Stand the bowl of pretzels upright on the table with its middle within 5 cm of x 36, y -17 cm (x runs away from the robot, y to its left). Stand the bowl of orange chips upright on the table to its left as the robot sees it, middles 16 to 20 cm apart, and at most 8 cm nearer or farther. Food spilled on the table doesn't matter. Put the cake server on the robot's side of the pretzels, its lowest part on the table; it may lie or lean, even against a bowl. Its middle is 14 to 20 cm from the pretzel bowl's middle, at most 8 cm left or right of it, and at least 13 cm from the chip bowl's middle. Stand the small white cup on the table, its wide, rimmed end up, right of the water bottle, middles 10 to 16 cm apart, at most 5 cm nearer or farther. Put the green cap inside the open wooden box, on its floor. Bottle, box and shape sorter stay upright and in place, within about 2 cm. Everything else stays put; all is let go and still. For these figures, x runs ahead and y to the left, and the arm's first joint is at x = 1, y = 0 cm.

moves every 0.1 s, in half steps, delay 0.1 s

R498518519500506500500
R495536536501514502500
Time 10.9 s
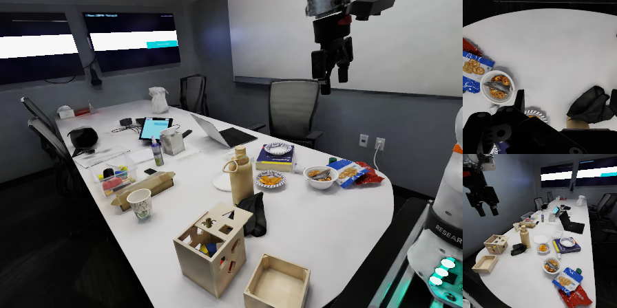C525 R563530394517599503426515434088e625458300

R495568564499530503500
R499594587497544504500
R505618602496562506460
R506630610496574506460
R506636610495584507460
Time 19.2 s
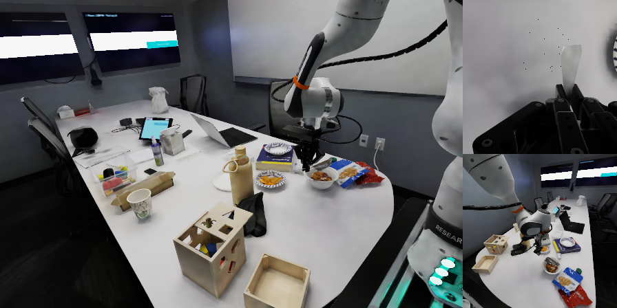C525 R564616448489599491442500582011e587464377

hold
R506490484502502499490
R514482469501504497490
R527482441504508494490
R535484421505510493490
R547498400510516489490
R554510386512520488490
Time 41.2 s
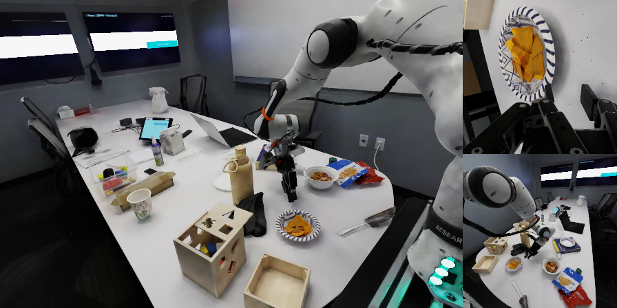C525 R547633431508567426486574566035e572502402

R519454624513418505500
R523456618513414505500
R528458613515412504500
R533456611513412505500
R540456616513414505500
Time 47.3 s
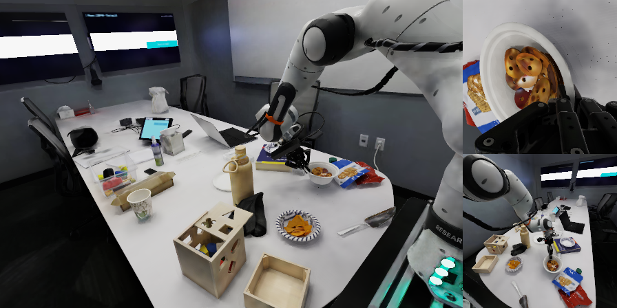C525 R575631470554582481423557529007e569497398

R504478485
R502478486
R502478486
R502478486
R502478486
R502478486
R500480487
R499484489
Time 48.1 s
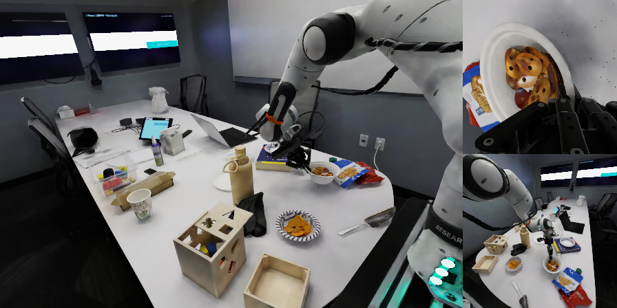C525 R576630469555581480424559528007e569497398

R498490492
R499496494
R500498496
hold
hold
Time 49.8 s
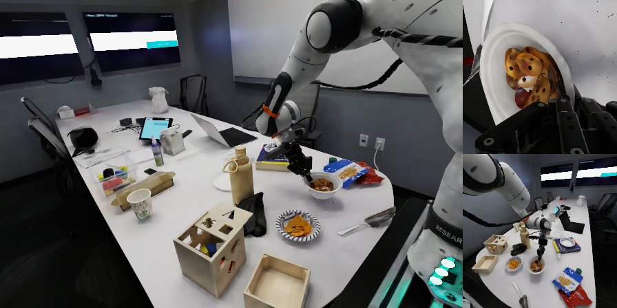C525 R568629445538580453456560567007e570492396

R488556494504524503493
R490558503504516505493
R490550507504512505493
R490540511504510505493
R491532509505508506533
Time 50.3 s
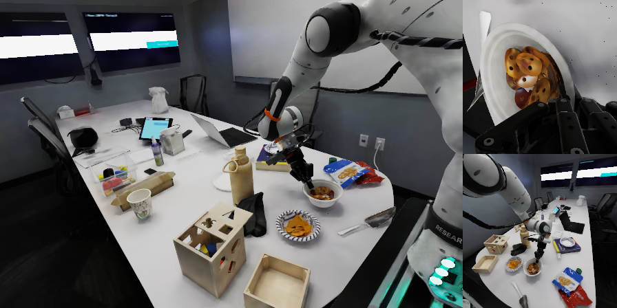C525 R568634442536579451462561569007e570493397

R491528504505508506533
R491526504505508506531
R491524504503508507522
R490522507505508506513
R489522510505508506500
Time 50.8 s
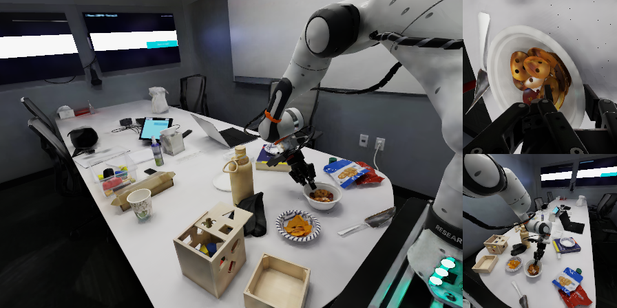C525 R569635441536579450462561570040e570494397

R490520511505506506500
R490520511505506506500
R490520511505506506500
R490520511504506505500
R491520509504506505500
R492520511504508505500
R492520511504508505500
R492520511504506505500
R492520511503506505500
R492520511503506505500
R492520511503506505500
R492520511503506505500
R492520511503506507500
R492520511504506505500
R495518509502504504500
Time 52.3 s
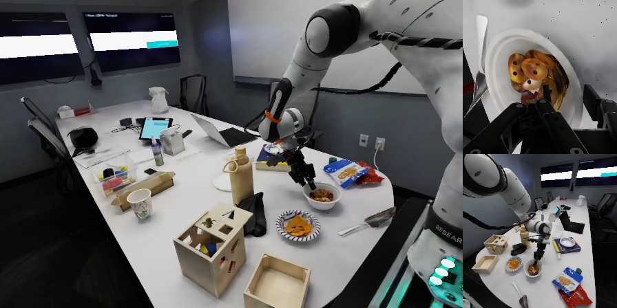C525 R568636442534580451462560571040e570494397

R495516507
R495516507
R495516507
R495514507
R495514507
R495514509
R495512509
R495510509
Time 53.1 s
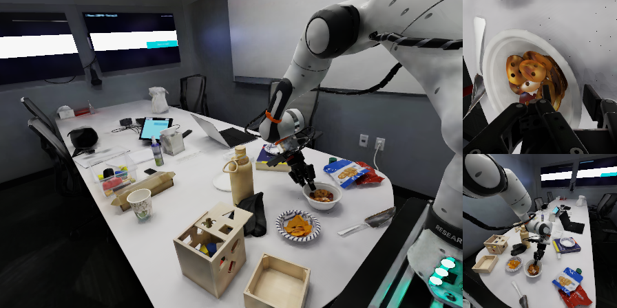C525 R568636441533580450463559571040e570494397

R495510509
R495510509
R493496508
R490484507
R484462521504504500500
R477440531506506499500
R473424564514522493500
R474414590523536487500
R485420622534556479534
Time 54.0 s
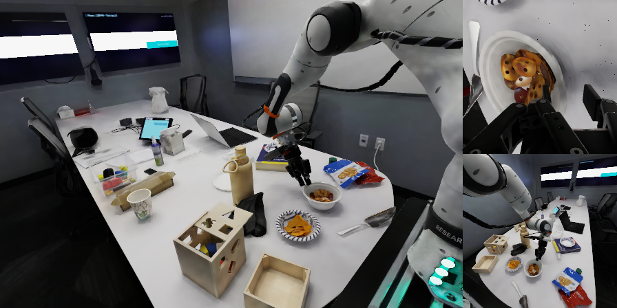C525 R564629450530584454469554578040e571493397

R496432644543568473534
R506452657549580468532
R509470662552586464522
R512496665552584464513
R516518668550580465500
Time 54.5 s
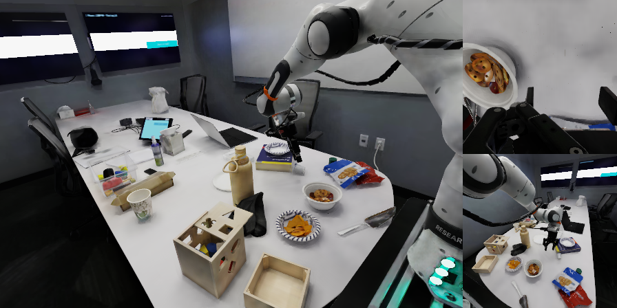C525 R565618479524592469522526594074e571496399

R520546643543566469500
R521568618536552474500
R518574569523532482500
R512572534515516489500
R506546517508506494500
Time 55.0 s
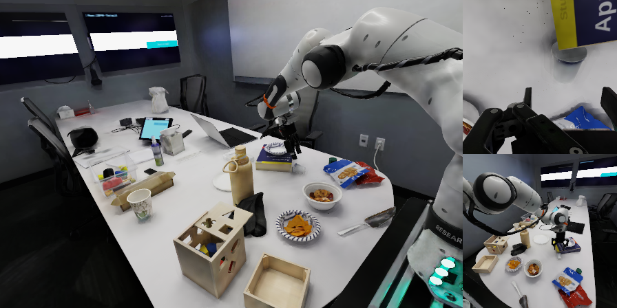C525 R570628496529593478554503584074e570510404

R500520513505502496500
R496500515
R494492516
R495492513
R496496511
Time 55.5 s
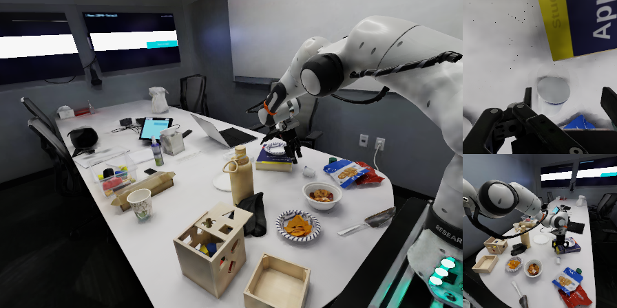C525 R571631496530593480554501584074e570514404

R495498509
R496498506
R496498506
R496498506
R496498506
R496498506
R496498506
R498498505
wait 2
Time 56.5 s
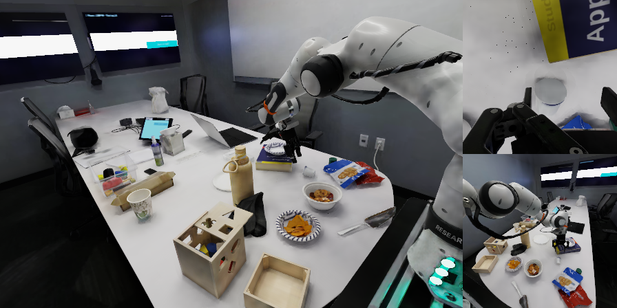C525 R571630498530593481554500584074e570514404

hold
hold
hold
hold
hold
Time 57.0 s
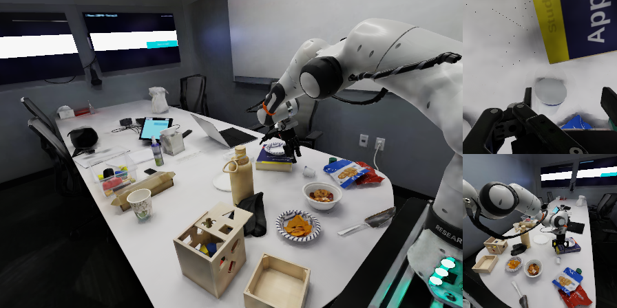C525 R570630497531593480554500584074e569514404

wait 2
R512496488
R524490475
R540490459501502502500
R552488446
R551504445
R547522444
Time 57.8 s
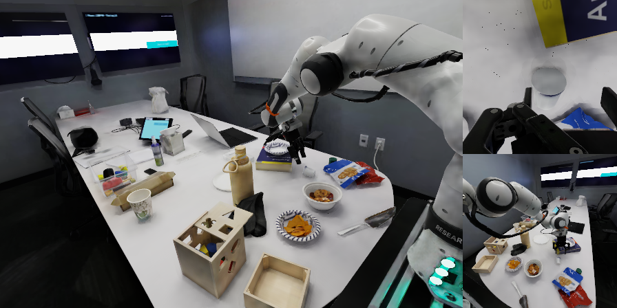C525 R578631494532593479557499582074e569512404

R534540450
R527554458500496504500
R518552465500496504500
R511552472503494505500
R508546479503494505500
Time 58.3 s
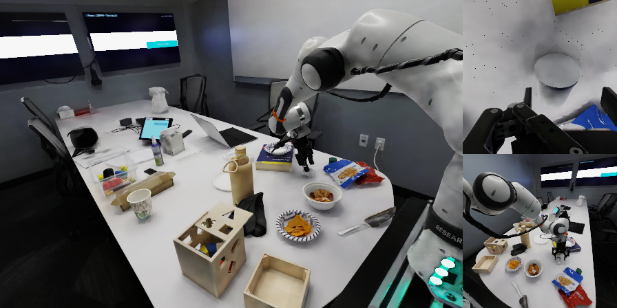C525 R584640487532592478558499581074e570510403

R504540480503494505500
R499526485503492505500
R496514491503492505500
R493506495501492506460
R491504495501494506460
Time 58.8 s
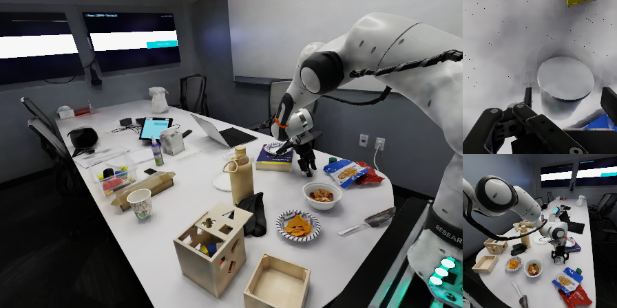C525 R586644486532592479558499582072e569512404

R493504495501494506460
R493504495501494506460
R493504495501494506460
R493504495501494506460
R493504495501494506460
